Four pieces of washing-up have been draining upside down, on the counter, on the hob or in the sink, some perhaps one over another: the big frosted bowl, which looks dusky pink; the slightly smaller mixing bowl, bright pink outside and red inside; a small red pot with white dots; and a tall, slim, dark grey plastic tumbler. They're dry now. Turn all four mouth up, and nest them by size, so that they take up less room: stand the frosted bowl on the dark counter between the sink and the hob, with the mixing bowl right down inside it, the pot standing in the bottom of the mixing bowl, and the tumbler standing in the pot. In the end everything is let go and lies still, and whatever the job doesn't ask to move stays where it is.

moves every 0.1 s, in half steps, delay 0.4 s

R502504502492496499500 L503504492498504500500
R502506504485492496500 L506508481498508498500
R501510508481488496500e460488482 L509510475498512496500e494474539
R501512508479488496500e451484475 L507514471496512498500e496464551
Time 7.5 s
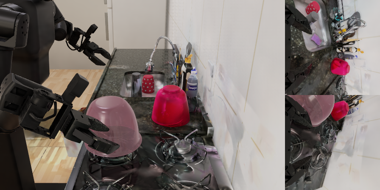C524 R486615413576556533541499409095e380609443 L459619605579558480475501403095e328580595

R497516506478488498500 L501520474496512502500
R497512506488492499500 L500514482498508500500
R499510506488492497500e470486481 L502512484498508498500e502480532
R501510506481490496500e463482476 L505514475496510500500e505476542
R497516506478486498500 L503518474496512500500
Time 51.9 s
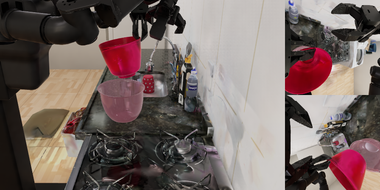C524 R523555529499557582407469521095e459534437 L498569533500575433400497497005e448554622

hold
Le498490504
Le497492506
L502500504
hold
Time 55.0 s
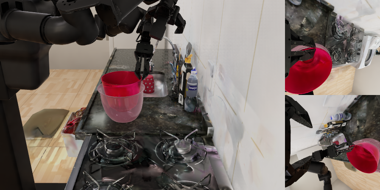C524 R523555529499557582407469521095e459534437 L499614532490576436401484496005e442571621

L498514500
L498510498
L498510498
L498512498
L496510498
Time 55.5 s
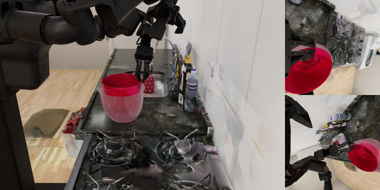C524 R523555529499557582407469521095e459534437 L499617532490577436401484496005e441572621

L496506498
hold
hold
hold
hold
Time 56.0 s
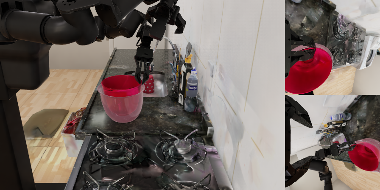C524 R523555529499557582407469521095e459534437 L499619532490577436401484496005e440573621

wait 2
R494500505504500504500 L500498498500500500538
R487502509507502505500 L500498498500500500538
R481508512509502509500 L500490504500500500531
R477508515513500511500 L503480512500500500514
R481508512511502509500 L506472515
R485508508507502507500 L506470517
R487506507507500505500 L506470517
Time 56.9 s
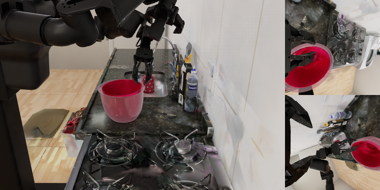C524 R521555530499555584408466520095e459535437 L498619532490577436401484496033e440573621

R489506507507500505500 L506472515
R489506505507502505495 L504476520500496500500
R489504505505502506495 L503478524
R490506505505500506500e495504490 L503480528500494498500
R491504507505500506500e495504490 L503480526500494498500
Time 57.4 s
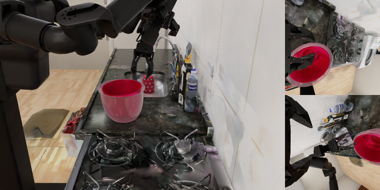C524 R517556533496548588410459518095e458541435 L499613535490576436401483496041e440570623

R494506501502502504500 L501482526500494498500
R492502503504502504494 L497492528498490500500
R490506505504500504494 L495500531498488500500
R490506505505500506495 L494506533498488500500
R492504505505500506500 L495506531498488498500
